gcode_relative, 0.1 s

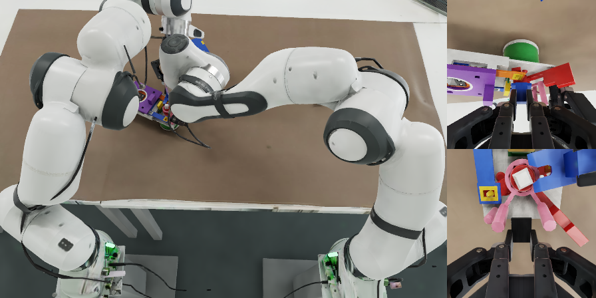R 397 126 65, -1 -1 -100, 90 -43 -1, 24. L 475 183 115, -69 12 -72, -19 -98 2, 16. Camera -181 9 1031, 44 0 -90, 3 -100 2

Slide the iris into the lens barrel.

T1 G91 G1 X0.0 Y0.0 Z0.0 A0.0 B0.0 C0.0 S0.5
T2 G91 G1 X-0.4 Y0.0 Z-0.8 A0.0 B0.0 C0.0 S0.6
